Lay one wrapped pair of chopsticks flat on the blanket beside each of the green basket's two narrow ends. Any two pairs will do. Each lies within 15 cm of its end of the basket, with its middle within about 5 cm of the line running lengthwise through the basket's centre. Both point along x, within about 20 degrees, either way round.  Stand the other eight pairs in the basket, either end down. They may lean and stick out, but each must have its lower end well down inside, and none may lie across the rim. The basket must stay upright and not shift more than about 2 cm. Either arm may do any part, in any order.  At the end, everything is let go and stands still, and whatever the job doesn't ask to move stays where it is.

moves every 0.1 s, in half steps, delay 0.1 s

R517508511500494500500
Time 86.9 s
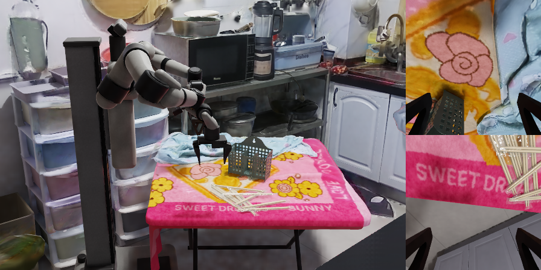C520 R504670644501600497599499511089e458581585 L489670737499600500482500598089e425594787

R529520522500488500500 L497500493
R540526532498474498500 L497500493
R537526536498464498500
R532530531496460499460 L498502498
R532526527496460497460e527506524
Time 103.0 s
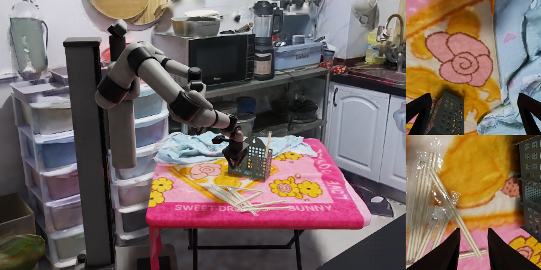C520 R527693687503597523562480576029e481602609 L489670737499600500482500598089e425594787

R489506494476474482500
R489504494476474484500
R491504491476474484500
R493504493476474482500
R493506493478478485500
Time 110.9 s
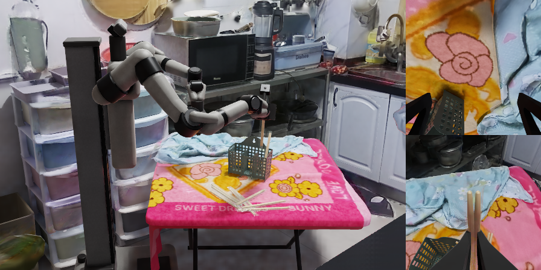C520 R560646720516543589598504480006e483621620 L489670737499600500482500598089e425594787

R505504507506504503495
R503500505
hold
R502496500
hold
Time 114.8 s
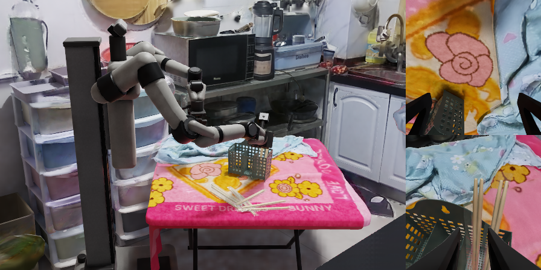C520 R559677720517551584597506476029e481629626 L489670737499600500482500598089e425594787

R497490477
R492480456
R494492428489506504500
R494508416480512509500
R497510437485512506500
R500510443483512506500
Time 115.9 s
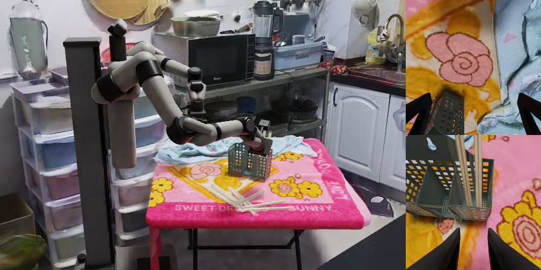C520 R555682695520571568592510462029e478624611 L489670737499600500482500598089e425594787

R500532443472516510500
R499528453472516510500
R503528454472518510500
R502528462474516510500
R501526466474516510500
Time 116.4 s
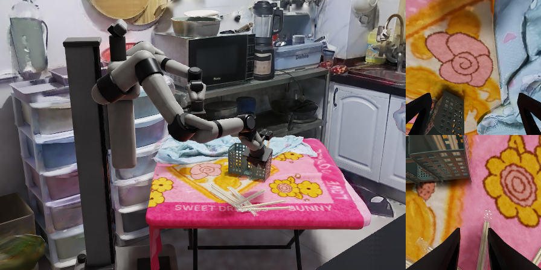C520 R553691682520587544585507447029e479621612 L489670737499600500482500598089e425594787

R500524470473516508500
R501518478475516508500
R501510490485510506500
R503506490490506502500
R507508483488506500500
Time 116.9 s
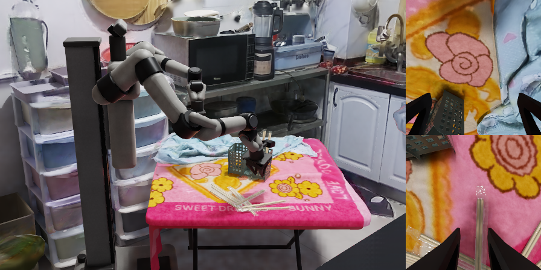C520 R552696676516595526578504437029e482622619 L489670737499600500482500598089e425594787

R505510481488508502500
R503504492494504501500
R504502499
R507504497
R507508497
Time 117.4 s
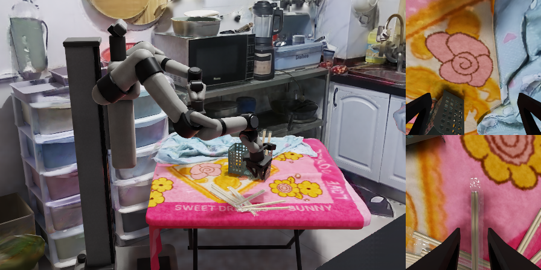C520 R552698673515597519576501435029e483622621 L489670737499600500482500598089e425594787

R504510499
R504512501
R502508502
R502504500
hold
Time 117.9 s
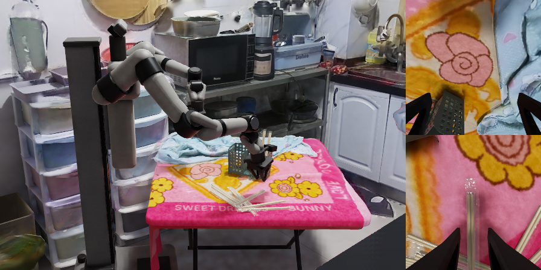C520 R553700673517597519576500434029e483622622 L489670737499600500482500598089e425594787

hold
R501526508
R500546512
R494554513
R492534511
R499522508
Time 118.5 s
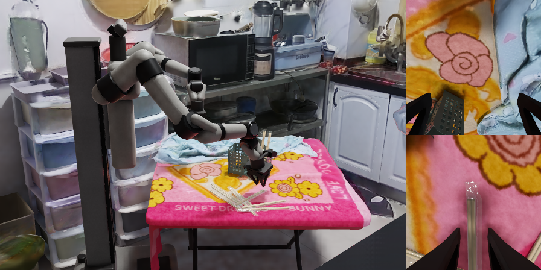C520 R553707674517597518575499434029e483625625 L489670737499600500482500598089e425594787

R501522504502498500500
R502524502
R498522502
R497514504
R499510504
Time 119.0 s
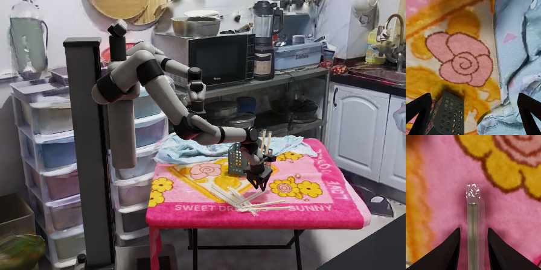C520 R553712675517597519576500435029e483626627 L489670737499600500482500598089e425594787

R502510500
R502512500
R502514500
R502512500
R502508502
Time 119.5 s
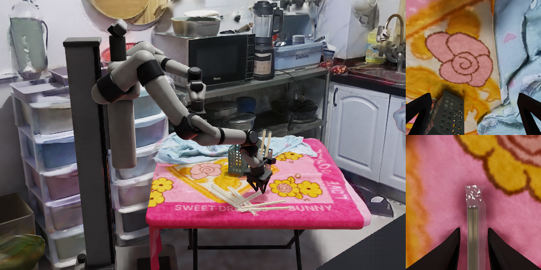C520 R554715675516597519576500435029e483626629 L489670737499600500482500598089e425594787

R502504502
R502502502502502498471
R502502500502502498471
R498502500500500500484
R498502502500500500492
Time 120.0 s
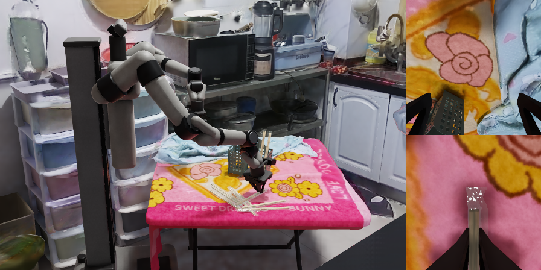C520 R554715675517597519576500435009e483627629 L489670737499600500482500598089e425594787

R500502500500500500492
R500502500500500500492
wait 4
R499472506504500499492
R498442512507500497492
R499412522516498488492
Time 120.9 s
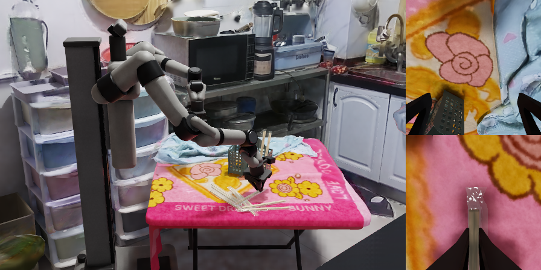C520 R553713677517596522576501436009e482627627 L489670737499600500482500598089e425594787

R502398527523498481492
R499398532530498478492
R489412533529496480492
R484418542531496480492
R487416545532496478492
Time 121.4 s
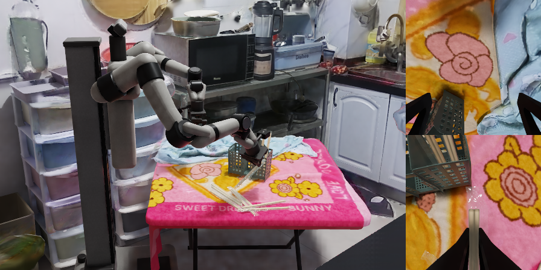C520 R552688688531584545579504439009e476628614 L489670737499600500482500598089e425594787

R489416549532496478492
R485422548530496478492
R484424550532496478492
R482424550532496478492
R482430550531496480492
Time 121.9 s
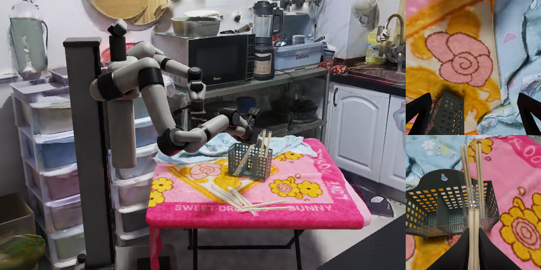C520 R548667702543560568583504444009e470633608 L489670737499600500482500598089e425594787

R482432552532496478492
R482436552532496478492
R482436554533496479492
R479438558533496479492
R473446561533494479492
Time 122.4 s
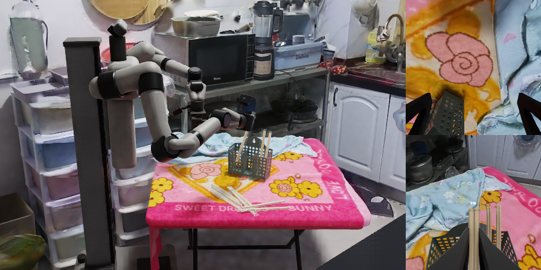C520 R544651714549529582585504448009e465640610 L489670737499600500482500598089e425594787

R473452561533494479492
R475456559532494478492
R481474550522496485492
R486486538513498492492
R494490529509498495492
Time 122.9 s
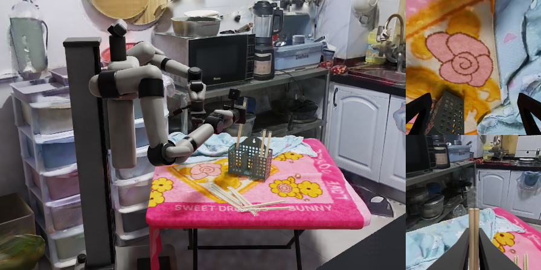C520 R539641728548499588588502452009e461648617 L489670737499600500482500598089e425594787

R495492523507498495492
R495494519505498495492
R493496517
R496496516502498498492
R496494514
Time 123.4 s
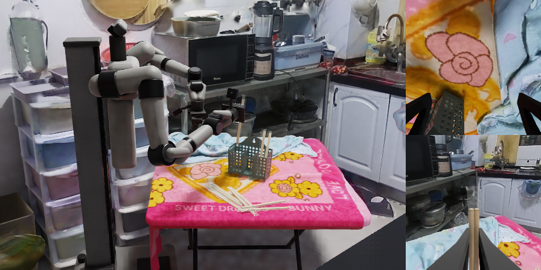C520 R538639732548493588588502452009e460650622 L489670737499600500482500598089e425594787

R496496514503498496492
R494496515
R496500512
R499498506
R500500502
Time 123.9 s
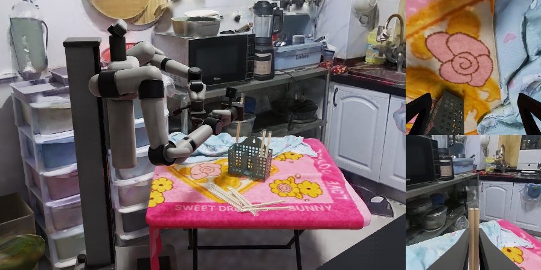C520 R537638734547491588588501453009e460650624 L489670737499600500482500598089e425594787

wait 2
R498530502
R496560501500498498492
R494576501
R492576501
R492562501
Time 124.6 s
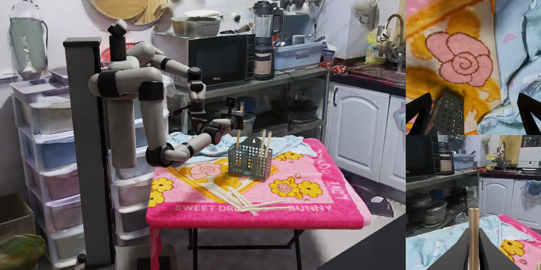C520 R537649734546491588588501453009e458652625 L489670737499600500482500598089e425594787

R494558501
R496540499
R498530500
R500524500
R502530498
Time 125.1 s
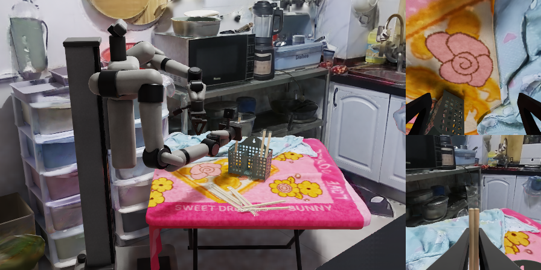C520 R535661734546490588589501454009e455655627 L489670737499600500482500598089e425594787

R500528498
R502518500
R502512500
R502510498
R502512498
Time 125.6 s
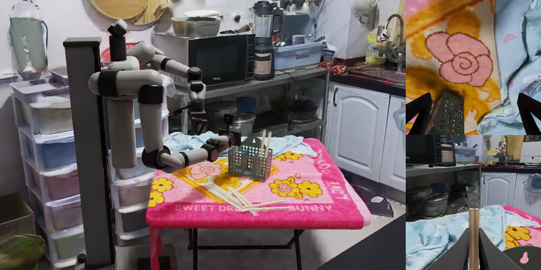C520 R535666734546490588589501454009e454656629 L489670737499600500482500598089e425594787

R502512498
R500510498
R502508498
R502504498498502498522
R502500498500502498522
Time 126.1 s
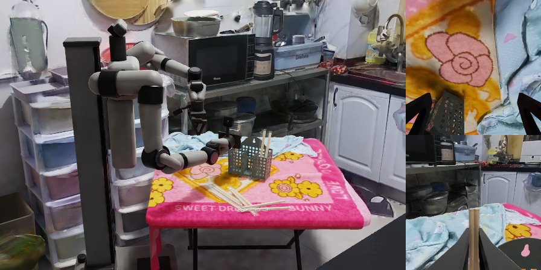C520 R534669734546491588589501454010e454656630 L489670737499600500482500598089e425594787

R502498498500500500518
hold
R504500499
hold
hold
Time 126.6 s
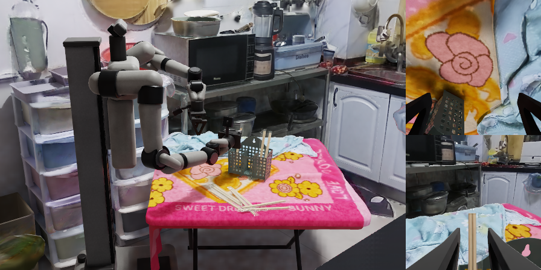C520 R534669734546490588589500454029e453656629 L489670737499600500482500598089e425594787

R498502471
R494504445
R505514426493504505500
R509526425488506510500
R515522427488506512500
R511512453493504507500
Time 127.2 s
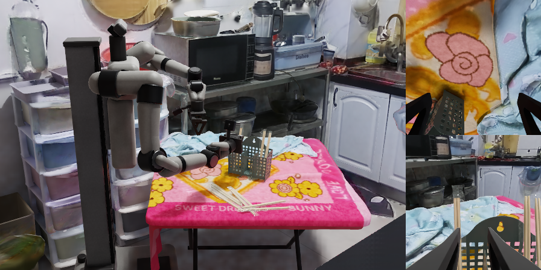C520 R536671721548496588588502452029e451654619 L489670737499600500482500598089e425594787

R515516456488506510500
R520516446485508516500
R524518435484508516500
R533520430482510515500
R532518436481510517500
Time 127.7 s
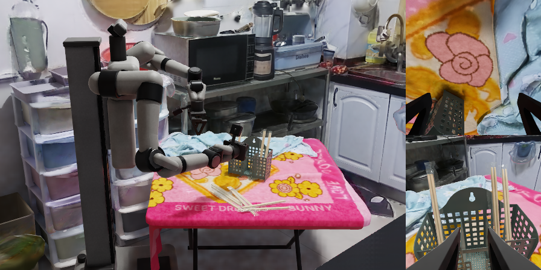C520 R540676707553512584584508446029e451649609 L489670737499600500482500598089e425594787

R529514444484508516500
R531514442482510515500
R531518438479510519500
R528512450484508514500
R530510448484510514500
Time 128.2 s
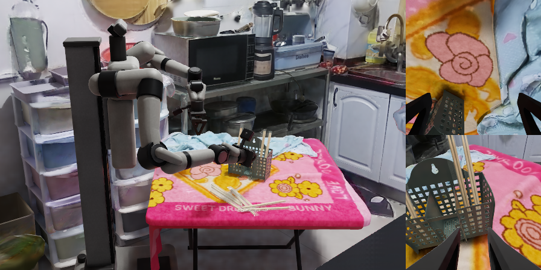C520 R547682692556534576577512438029e455643602 L489670737499600500482500598089e425594787

R531520444479512521500
R525512455484508516500
R531506454484510514500
R530520446479512521500
R536526437474514524500
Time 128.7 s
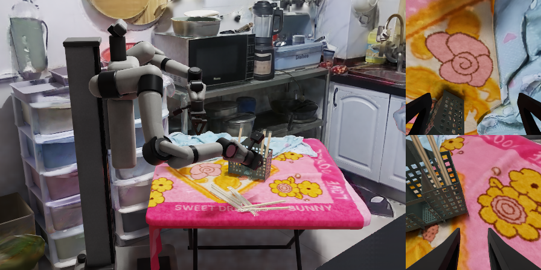C520 R553686680554554564570514430029e460637600 L489670737499600500482500598089e425594787

R539514439474514523500
R536510451476514523500
R533512454476514525500
R528512460476514525500
R528508464476514523500
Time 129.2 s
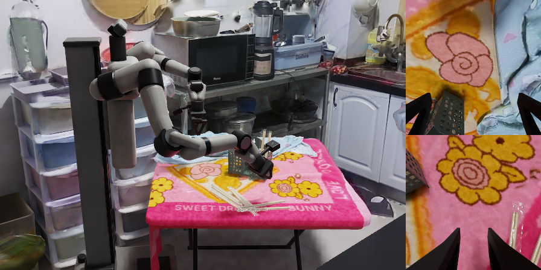C520 R560693665545579542557511419029e469631605 L489670737499600500482500598089e425594787

R525506467476514523500
R525508469476514523500
R522506475476512523500
R519504481477510521500
R515496492486506512500
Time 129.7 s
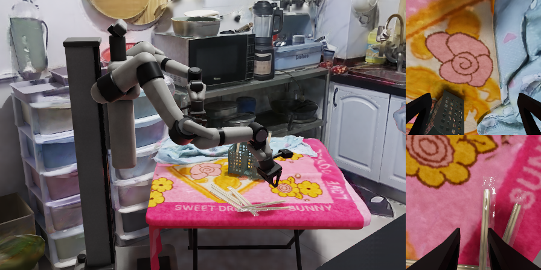C520 R564698655529594519545504411029e480626616 L489670737499600500482500598089e425594787

R512496498493504507500
R507504491493504507500
R506506485493504507500
R507504497
R506504503
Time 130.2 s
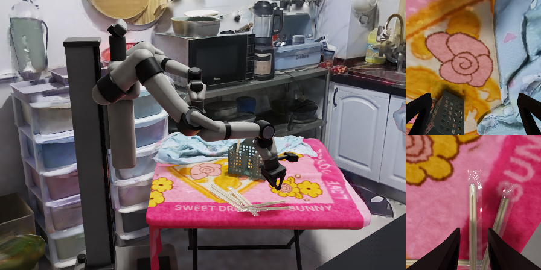C520 R566699652523597510541500409029e485621624 L489670737499600500482500598089e425594787

R504508503
R502510502
R502510502
R504506503
R502504500
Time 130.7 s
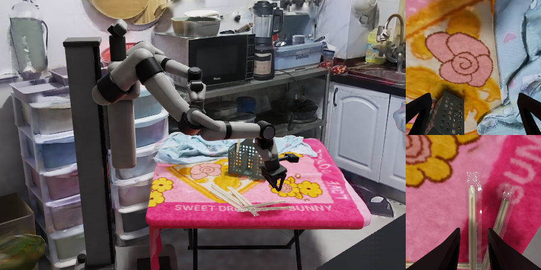C520 R566700652522597510541500409029e486621625 L489670737499600500482500598089e425594787

hold
hold
hold
R504498503
hold
hold
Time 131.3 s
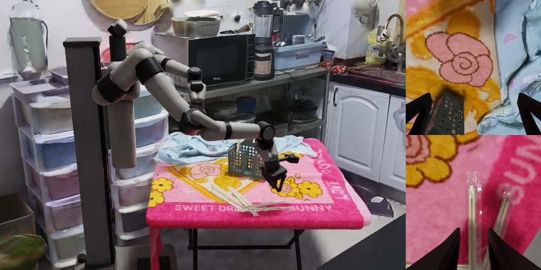C520 R566700652523597510541500409029e486621626 L489670737499600500482500598089e425594787

R499524504
R499544506
R497546508
R495532507
R499522506
R504522503
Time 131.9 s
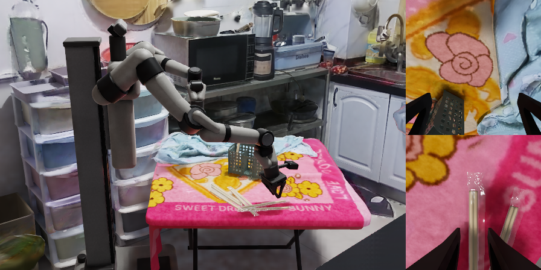C520 R567708653523597510541499409029e486622630 L489670737499600500482500598089e425594787

R502522502
R501516504
R505510507
R503508505
R501508504
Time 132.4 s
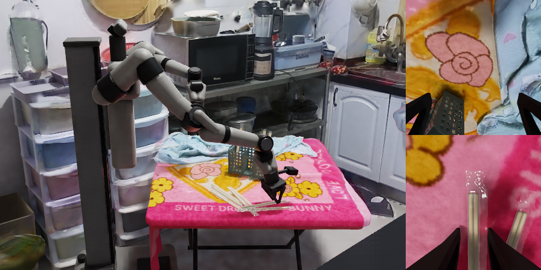C520 R567714653522597510541500409029e487621635 L489670737499600500482500598089e425594787

R502508502
R500508500
R502504502
R502502502
R500502502500500498471
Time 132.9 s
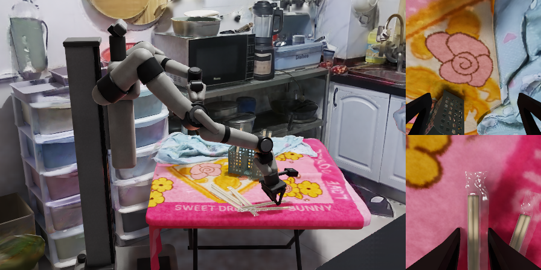C520 R567715653523597510541500409029e488621637 L489670737499600500482500598089e425594787

R500502502500500498471
R502500500500500500485
R499502494498502500492
R498500500500500500492
R500498502500500500492
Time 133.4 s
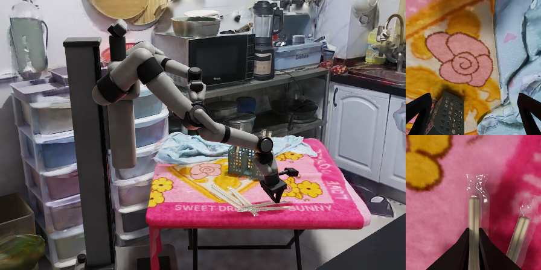C520 R567715654524597511541500409009e488621637 L489670737499600500482500598089e425594787

R501500496
hold
hold
hold
R501474510502498498492
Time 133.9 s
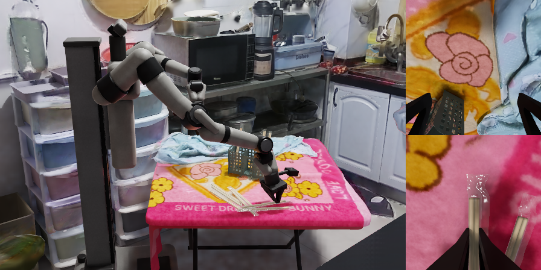C520 R568715653524597510541499409009e487621636 L489670737499600500482500598089e425594787

R503446519505498497492
R510418530510494487492
R515402535515492478492
R505406545520488475492
R497422548522488477492
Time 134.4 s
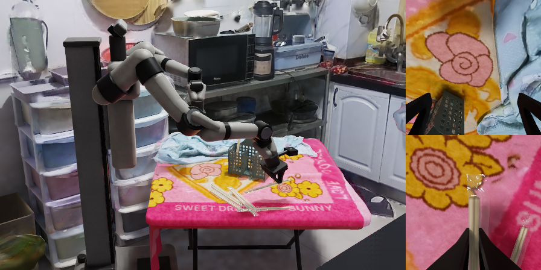C520 R570696665534591523547505412009e484622624 L489670737499600500482500598089e425594787

R496428552522488477492
R502422557524488475492
R501420561524486473492
R500422557524488473492
R496428556526488474492
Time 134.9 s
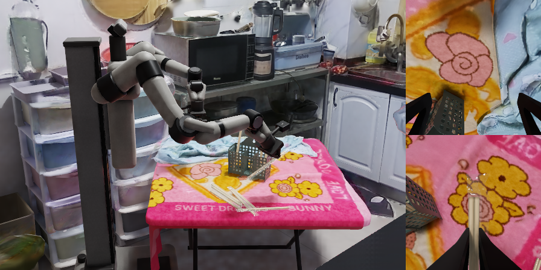C520 R570675680548575545559510420009e479625614 L489670737499600500482500598089e425594787

R495430558526486476492e480524487
R494436556526486476492e481526491
R492438555526486474492
R488442557526486474492
R486448551524486473492
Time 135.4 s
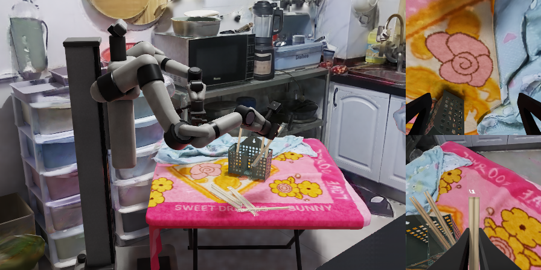C520 R569657695557549566571512430009e475629611 L489670737499600500482500598089e425594787

R484454550524486475492
R482458550526486476492
R483462548526486474492
R478464551526484474492
R481472548526484476492
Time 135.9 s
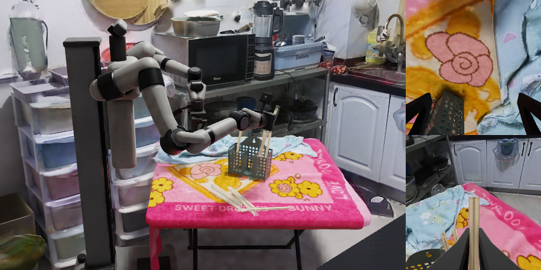C520 R567645707556519581581508442009e472635612 L489670737499600500482500598089e425594787

R486480540521488479492
R488492527514492486492
R492496525512494490492
R496500524509496491492
R496502524507496495492
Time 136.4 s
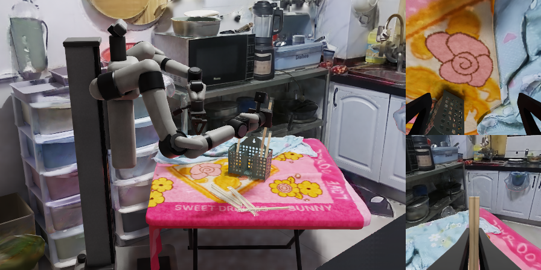C520 R564640715550499586586503450009e470640618 L489670737499600500482500598089e425594787

R495500519505496495492
R498498516505496495492
R498500514505496497492
R498502514505498497492
R498500514505498495492
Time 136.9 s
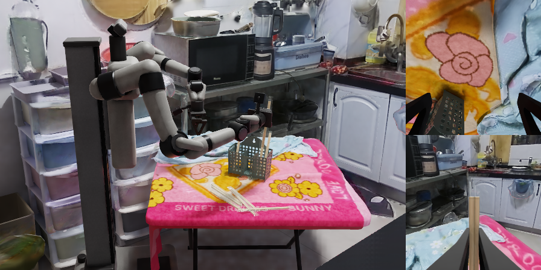C520 R564640719548493588588502452009e471641622 L489670737499600500482500598089e425594787

R498500514505498497492
R497502508
R497500504
hold
hold
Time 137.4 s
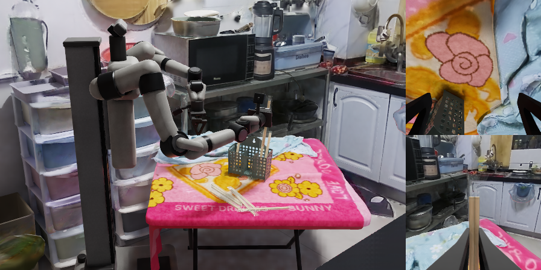C520 R564640720547490588588502453009e471642624 L489670737499600500482500598089e425594787

R496530497500498498492
R495560493499498496492
R497562492
R497560492
R497558492
R501544492
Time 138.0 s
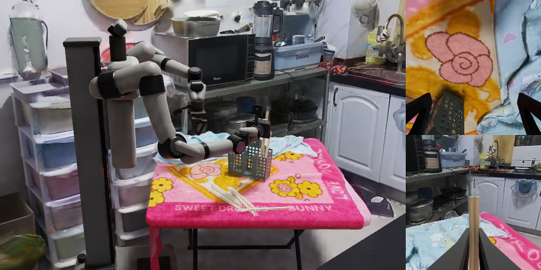C520 R563653719546490588589500454009e469645626 L489670737499600500482500598089e425594787

R499550492
R497548493
R499548492
R499532496
R501520496
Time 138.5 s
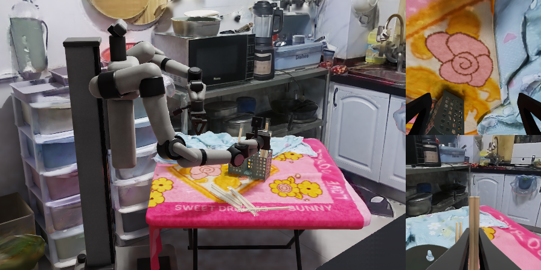C520 R562665717546491588589500454009e467647630 L489670737499600500482500598089e425594787

R501518496
R501522494
R501520496
R500516498
R500512498
